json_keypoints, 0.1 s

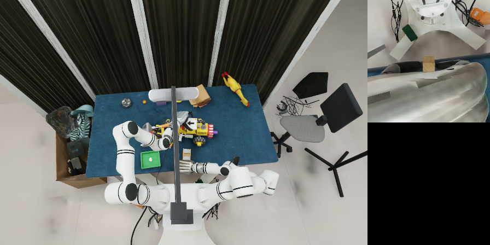R 189 -19 27, -1 0 -100, 13 99 0, 25, tips -6 91 122, -20 113 147, -18 82 83, -33 77 73, -53 77 67. L 440 -74 164, -9 -68 -73, 99 -13 0, 74, tips -2 73 152, 11 141 162, 19 77 104, 39 77 99, 54 76 80. Camera -154 7 1356, 45 -3 -89, -6 -100 0
{"right": {"points": [191.1, -18.3, 146.5, 186.6, -40.9, 26.6, 192.2, 3.6, 26.4], "thumb": [-5.9, 90.8, 121.6], "index": [-19.7, 113.3, 147.4], "middle": [-18.0, 82.2, 82.6], "ring": [-32.6, 77.3, 73.1], "little": [-52.5, 77.2, 67.4]}, "left": {"points": [451.3, 6.9, 252.3, 486.6, -80.4, 164.4, 393.9, -67.8, 164.5], "thumb": [-2.5, 73.5, 151.5], "index": [10.9, 140.7, 162.3], "middle": [19.5, 76.8, 104.5], "ring": [39.0, 77.0, 98.8], "little": [54.2, 75.6, 80.5]}}

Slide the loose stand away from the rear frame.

{"right": {"points": [191.8, -18.4, 159.3, 188.0, -44.7, 39.4, 194.5, 6.8, 39.2], "thumb": [-5.8, 91.0, 121.2], "index": [-19.7, 113.1, 147.4]}, "left": {"points": [450.2, 9.0, 246.4, 463.1, -75.1, 158.5, 415.8, -68.8, 158.5], "thumb": [-2.5, 73.1, 151.7], "index": [11.1, 139.8, 162.3], "ring": [39.0, 76.9, 98.6]}}
